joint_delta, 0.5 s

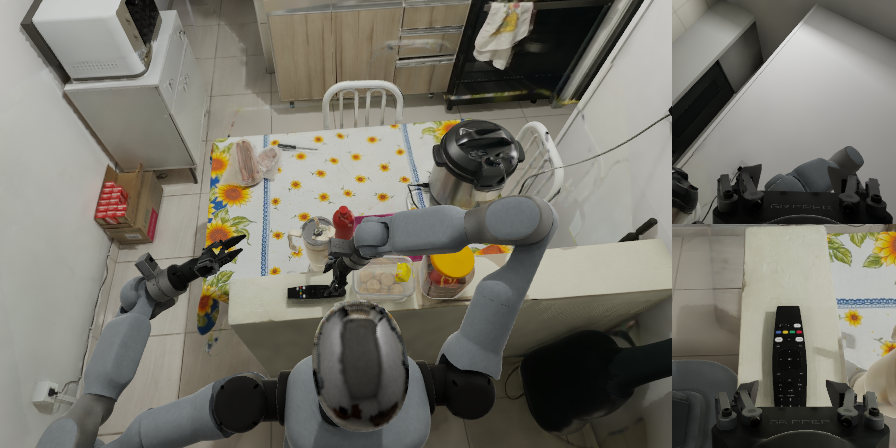R joints -116 -70 76 116 98 -25 -18, 349 51 90, 1 44 -90, 100 -1 0, 69. L joints 142 -17 -95 -110 -113 19 70, 346 240 380, 26 -90 35, -83 -3 55, 69. Camera -128 30 1229, 51 -2 -86, -7 -100 -2

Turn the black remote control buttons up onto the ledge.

done
